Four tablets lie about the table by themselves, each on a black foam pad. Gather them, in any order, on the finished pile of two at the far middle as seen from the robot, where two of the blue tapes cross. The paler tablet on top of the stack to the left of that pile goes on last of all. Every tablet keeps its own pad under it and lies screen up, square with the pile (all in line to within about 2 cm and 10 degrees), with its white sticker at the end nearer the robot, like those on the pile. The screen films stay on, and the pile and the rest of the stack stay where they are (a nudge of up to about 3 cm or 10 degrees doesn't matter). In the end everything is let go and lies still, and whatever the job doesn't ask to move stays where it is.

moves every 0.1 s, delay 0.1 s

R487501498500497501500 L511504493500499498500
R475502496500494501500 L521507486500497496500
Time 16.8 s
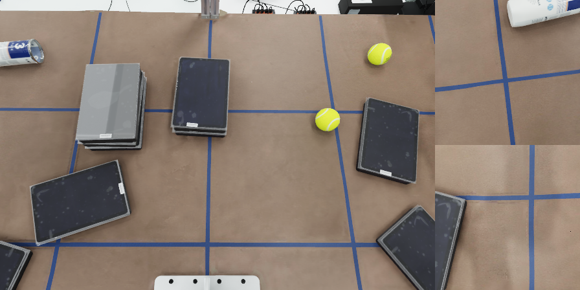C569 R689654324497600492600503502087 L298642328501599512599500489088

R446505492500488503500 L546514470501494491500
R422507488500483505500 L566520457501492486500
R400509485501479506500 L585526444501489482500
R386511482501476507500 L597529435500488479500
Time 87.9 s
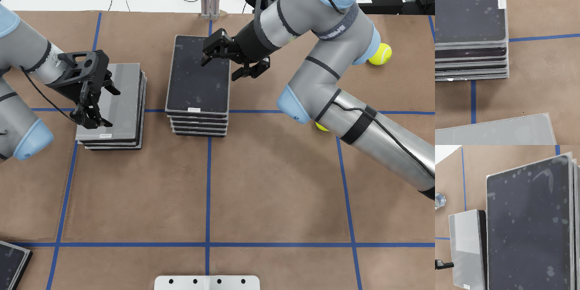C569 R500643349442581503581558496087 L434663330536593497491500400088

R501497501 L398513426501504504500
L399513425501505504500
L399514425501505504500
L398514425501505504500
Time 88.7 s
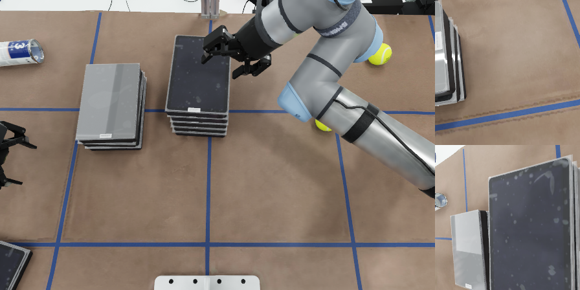C569 R500641349442581503581558496087 L384670294529596496484501401088

L397513424500505505500
L397513424501505504500
L397514424501505504500
L395515424501505504500
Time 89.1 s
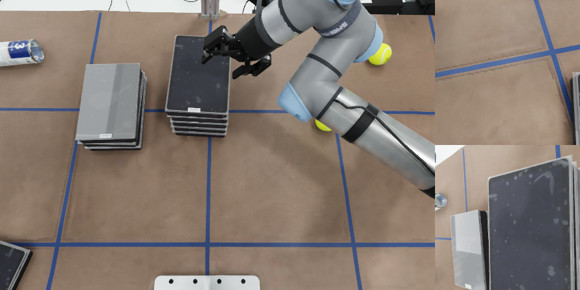C569 R500641349442581503581558496087 L359673276526597496481501402088

L395515424500505504500
L396514426500504505500
L398514427500504505500
L412513437500504504500
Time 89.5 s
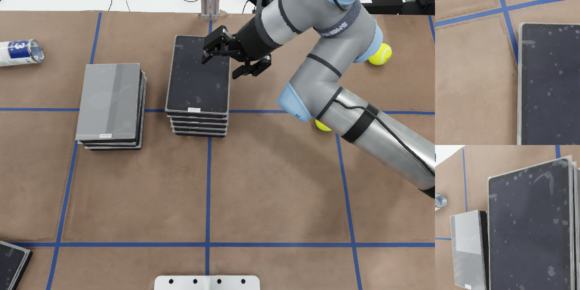C569 R500641349442581503581558496087 L335676259522597496477501403088

L425513447500503503500
L448510463500503502500
L467507477
L481504487
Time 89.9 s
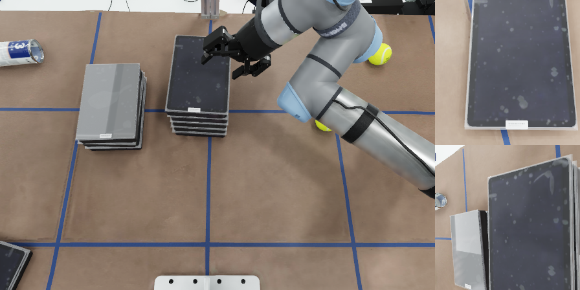C569 R500641349442581503581558496087 L316679246519598495475500403088

L490502494
L495502497
L497501498
L498501499
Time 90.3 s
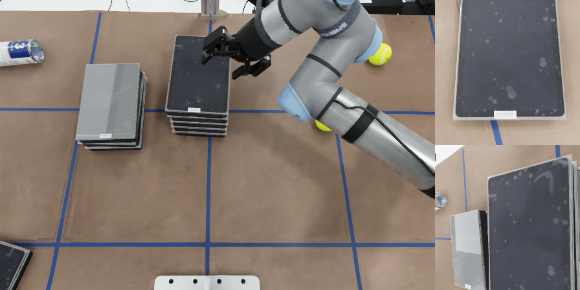C569 R500642349442581503581558496087 L313680243519598495474500404088

hold
hold
hold
hold
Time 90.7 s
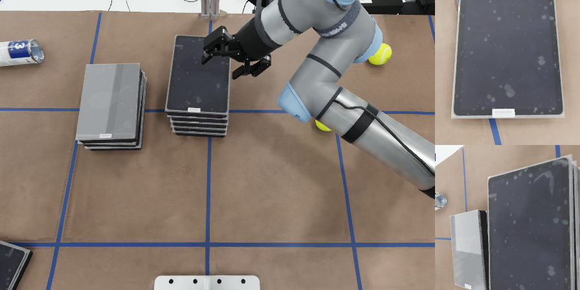C569 R500641349442581503581558496087 L312680243519598495473500404088

hold
L503514499
L504528497
L504544497
L504555497
L503548498
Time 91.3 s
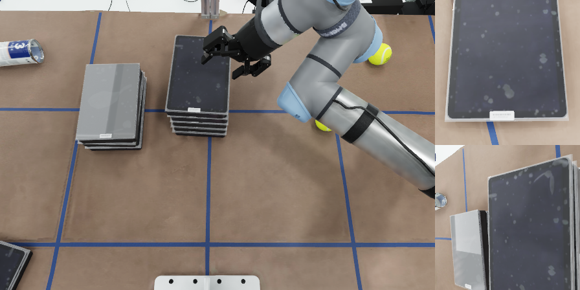C569 R500641349442581503581558496087 L313685243518598495473500404088

L502538499
L503533499
L504531499
L505524499
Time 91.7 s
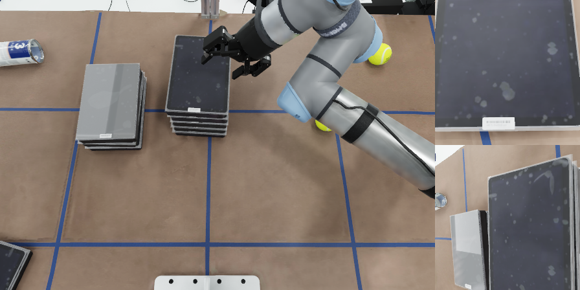C569 R500641349442581503581558496087 L313696242519598495473500404088

L505517499
L505509500
L504505500
L533496485500492499500
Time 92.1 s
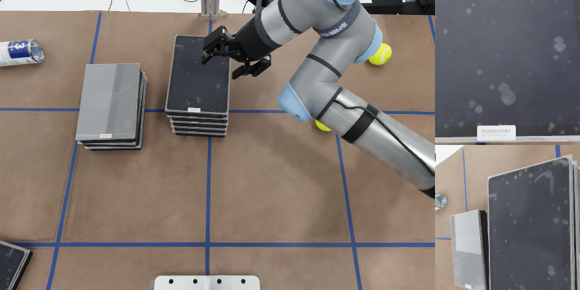C569 R500641349442581503581558496087 L314700242519598495473500404088

L562489470500486498500
L585489458499478497500
L599490450499473497500
L601493455500472498500
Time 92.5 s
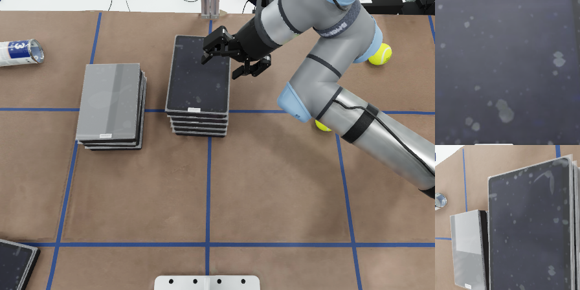C569 R500641349442581503581558496087 L325700236519598497483500402088

L598496461500473499500
L596497470500474500500
L596497476500475500500
L598497484500474500500
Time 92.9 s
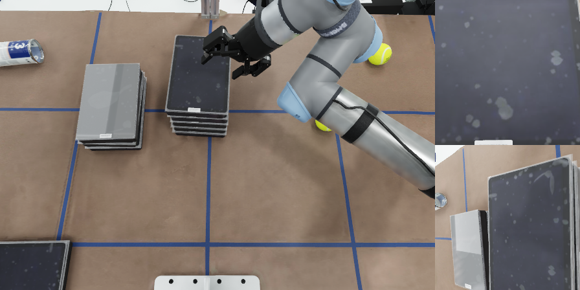C569 R500641349442581503581558496087 L346699228520598500502500400088

L500500500500500500500
L500500500500500500500
L483499502500505500500
L482499502500504500500
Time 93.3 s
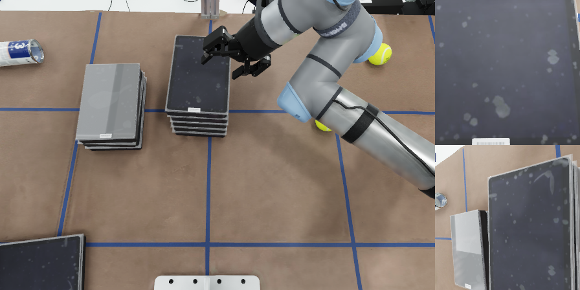C569 R500641349442581503581558496087 L356699225520598502511500401088

L489499503
L494499502
L497499502
L498500502
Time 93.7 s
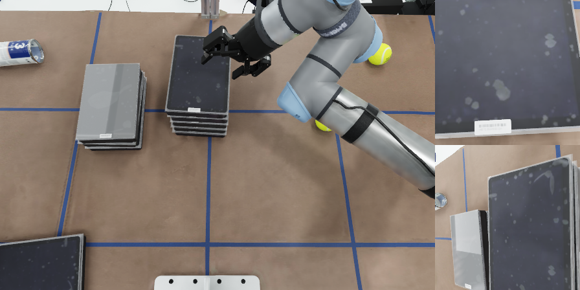C569 R500641349442581503581558496087 L352699225520598501508500400088

L498500502
hold
hold
hold
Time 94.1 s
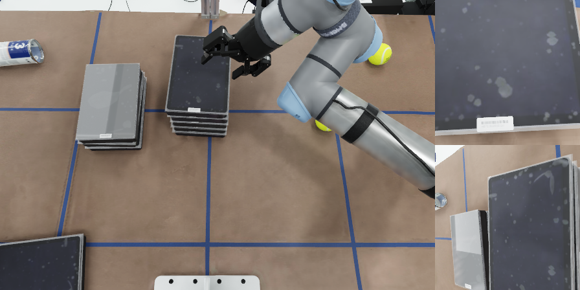C569 R500641349442581503581558496087 L352699226520598501509500400088

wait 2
L504503500500498500500
L506507500500495501500
L508507500500495501500
L509506501500496501500
L537498499500492500500
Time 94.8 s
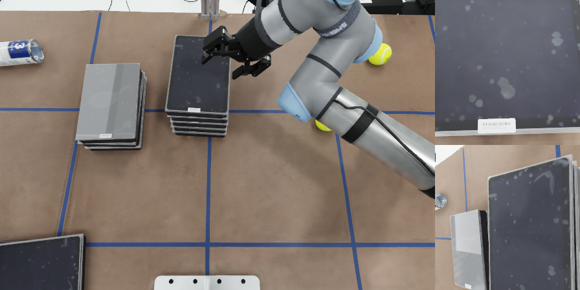C569 R500641349442581503581558496087 L352700226519598502511500401088

L566491497500487500500
L590491494500480499500
L605493492500473499500
L609495497500472499500
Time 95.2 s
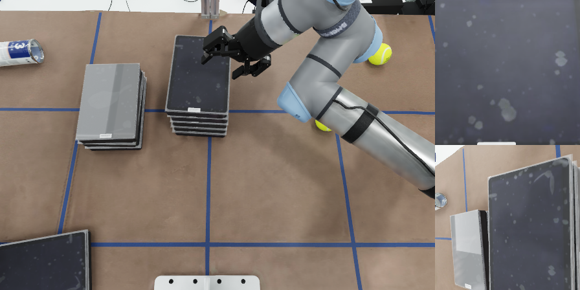C569 R500641349442581503581558496087 L364700226518598504521500402088

L607497503500473499500
L604497510500474499500
L602496516500475499500
L601496523500474500500
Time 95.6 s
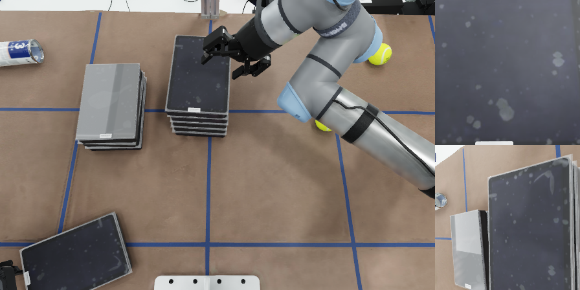C569 R500641349442581503581558496087 L386699225517598508540500408088

L601496527500474500500
L589497529500477500500
L577497528500480500500
L545498517500488499500
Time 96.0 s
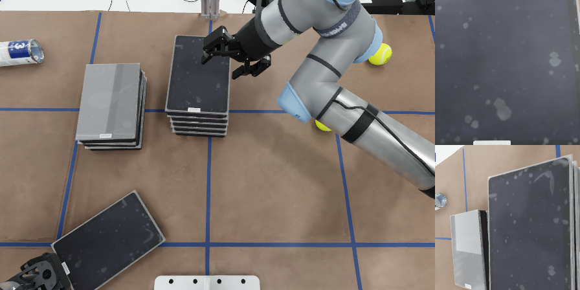C569 R500641349442581503581558496087 L412699231515598511560500420088

L517499505500495499500
L497499495
L486499489
L488500491
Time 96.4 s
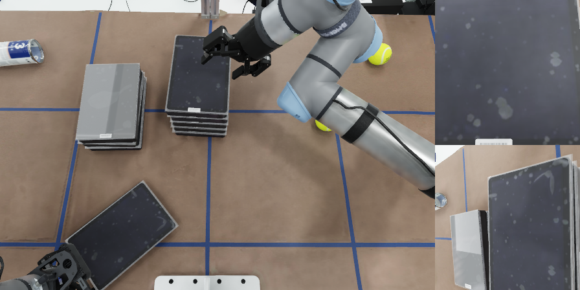C569 R500641349442581503581558496087 L419699234514598513566500425088

L495500494
L500499497
L502499498
L502499498
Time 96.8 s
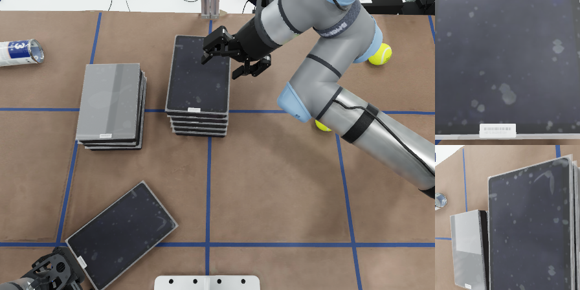C569 R500641349442581503581558496087 L417699233514598513565500424088

L502499498
L502499498
L502499498
L502500498
L501500498
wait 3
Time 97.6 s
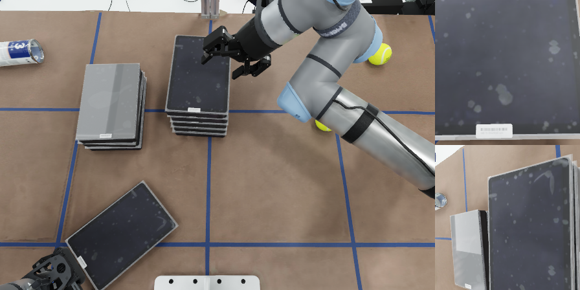C569 R500641349442581503581558496087 L418699233515598512565500424088

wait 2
L498504501
L496508501
L498508502
L499507503
L528499520501493501500
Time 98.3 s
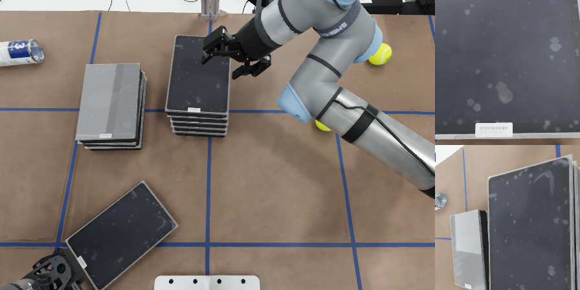C569 R500641349442581503581558496087 L417700232515598512565500424088

L555492537501487501500
L576492549501479501500
L590492557501473500500
L590493562501472500500
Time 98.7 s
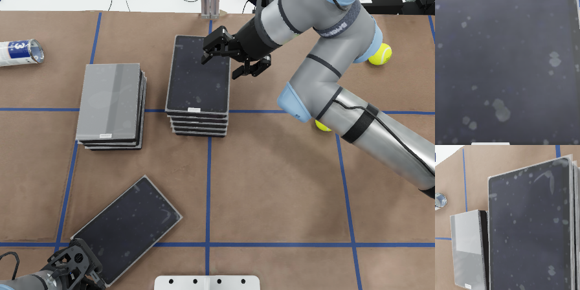C569 R500641349442581503581558496087 L428700238513598514572500430088

L586496566500472500500
L574497565500475500500
L563499562500478500500
L538500541500485500500
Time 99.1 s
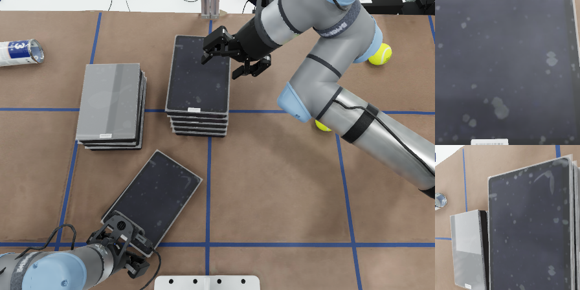C569 R500641349442581503581558496087 L448699252510598516585500448088

L516501521500492500500
L499501501501498500500
L487501487
L489501490
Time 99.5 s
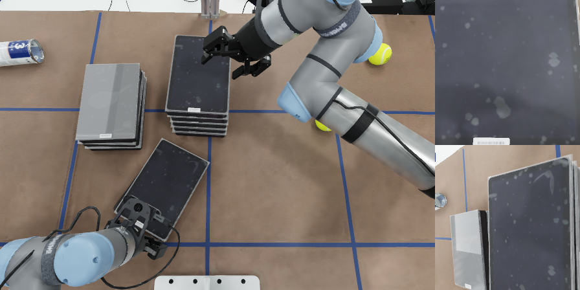C569 R500641349442581503581558496087 L455699259508598517590500455088

L494500493
L498500498
hold
hold
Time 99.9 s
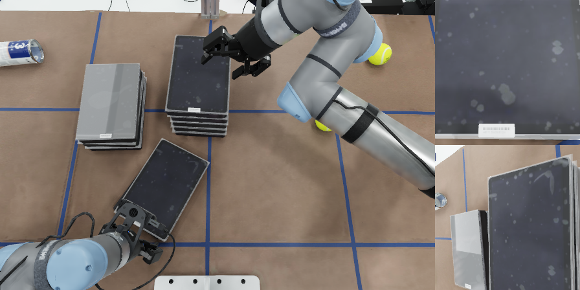C569 R500641349442581503581558496087 L453699257508598518589501455088

hold
R504505489504497499500 L500488501
R508510479507493497500 L500477501
R516521454514485495500 L500454512496501496500
R522531432519478492500 L500436523492502492500
R529539413524472490500 L498435553483504481500
R534544401527467488500 L496440579475506472500
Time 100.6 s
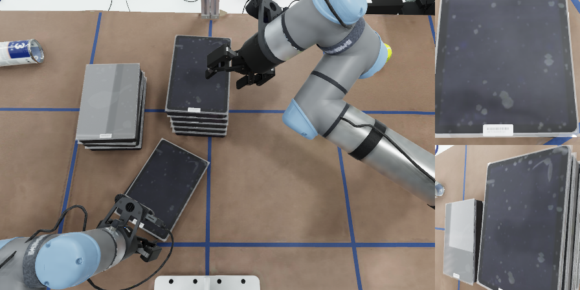C569 R504646340444583505583555510087 L453690259511598514589497454088

R534548393529464487500 L495447593471506467500
R534550389530461485500 L493451600468506466500
R498553391530459484500 L497460590471505469500
R462555395530458483500 L501469578474503474500
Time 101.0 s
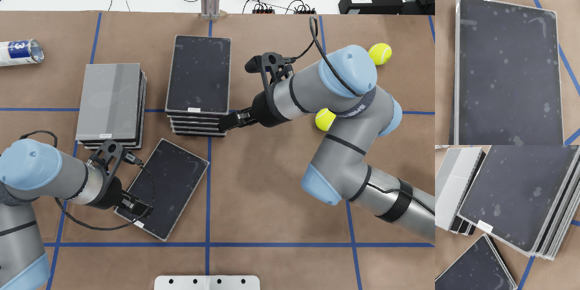C569 R511657316451587510580540545087 L454678279535593491582465455088

R438555401528459483500 L501479555481502482500
R426553406526460483500 L500487536488501489500
R431546420521465485500 L499493520493500494500
R440540434517471487500 L499496511497500497500
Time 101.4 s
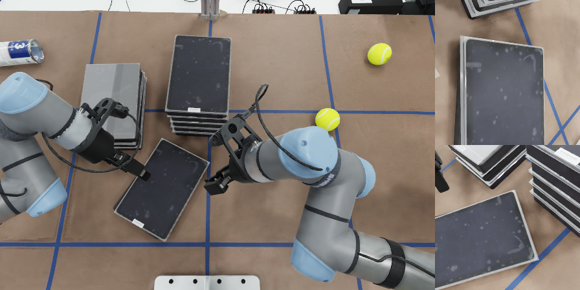C569 R500671293459590516563515576087 L455672293551582475573443462088

R459529454512480491500 L499498506
R473518471507487494500 L499499504
R485510483504493497500 L499500503
R492505491502496498500
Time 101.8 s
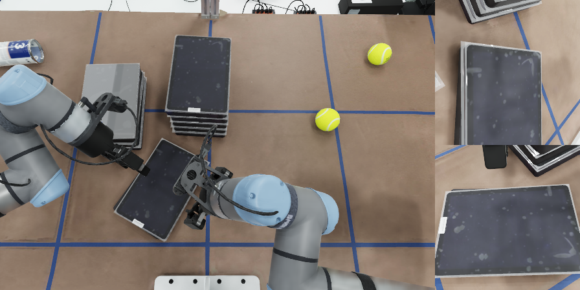C569 R489678281464591519548501588087 L454672295552581473572441463088

R496502495
R497501497
R498500498
hold
